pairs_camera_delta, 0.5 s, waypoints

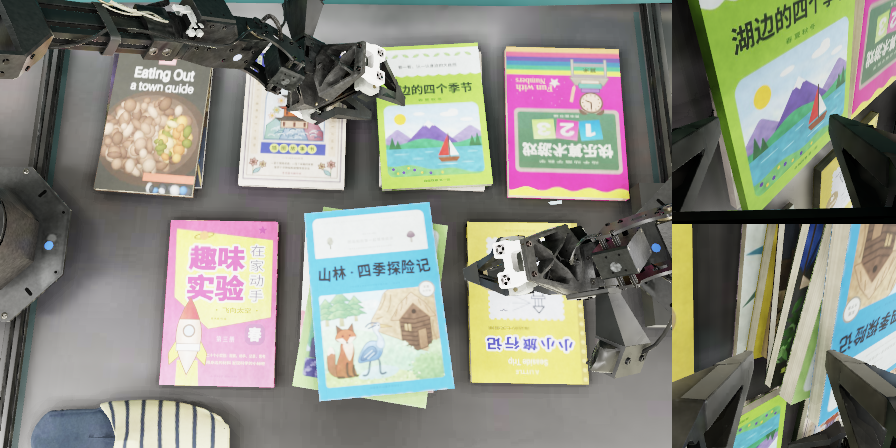R 173 59 697, -65 24 72, -75 -6 -66, 40. L 57 -161 819, 77 19 61, 64 -16 -75, 60. Camera 809, -2 -25 -97

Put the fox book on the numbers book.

R: position x=+2 y=-2 z=+12 rotation rx=-1.1 ry=-13.4 rz=-7.6 grip=+4 | L: position x=-28 y=+17 z=-37 rotation rx=+6.5 ry=-4.9 rz=-8.1 grip=-5
